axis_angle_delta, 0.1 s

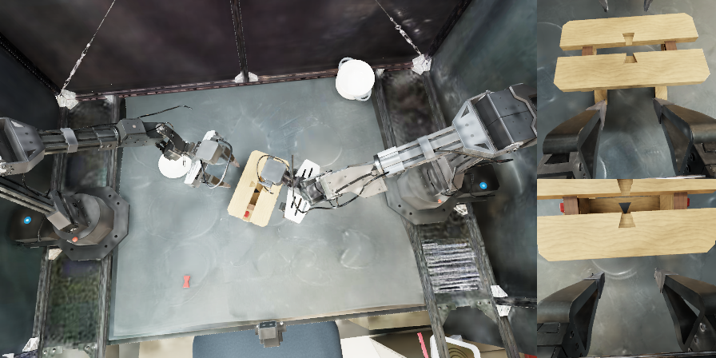R -5 -79 109, 19 36 -91, 89 -45 0, 55. L 72 61 104, -33 -69 -65, -90 44 -2, 53. Camera -222 -22 923, 31 -2 -95, -10 -99 -2

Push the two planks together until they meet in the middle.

right position: 0.0 0.0 0.0; rotation: -0.27 0.39 -0.88 0.1; gripper: 5.6
left position: -0.5 -0.1 -0.2; rotation: 0.16 0.87 -0.46 1.0; gripper: 5.4
